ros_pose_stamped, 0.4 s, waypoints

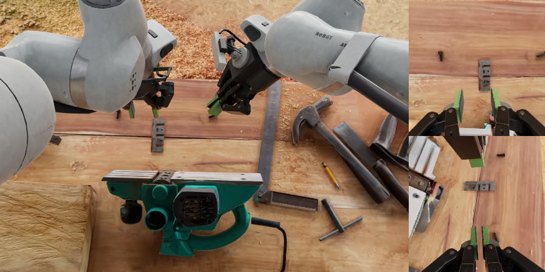R 587 -25 91, -22 62 -75, 98 16 -15, 10. L 568 122 101, 1 -2 -100, 4 -100 2, 44. Camera 174 -15 865, 41 1 -91, 4 -100 0
right_pose: {position: {x: 0.5871, y: -0.0247, z: 0.0907}, orientation: {x: -0.625, y: -0.698, z: -0.168, w: 0.307}}
right_gripper: {position: 0.0097}
left_pose: {position: {x: 0.5682, y: 0.1217, z: 0.1012}, orientation: {x: 1.000, y: 0.022, z: 0.004, w: 0.011}}
left_gripper: {position: 0.0438}

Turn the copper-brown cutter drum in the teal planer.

right_pose: {position: {x: 0.5345, y: 0.0343, z: 0.1117}, orientation: {x: -0.683, y: -0.595, z: 0.037, w: 0.422}}
right_gripper: {position: 0.0092}
left_pose: {position: {x: 0.5689, y: 0.2700, z: 0.1766}, orientation: {x: 1.000, y: 0.019, z: -0.001, w: -0.001}}
left_gripper: {position: 0.0439}
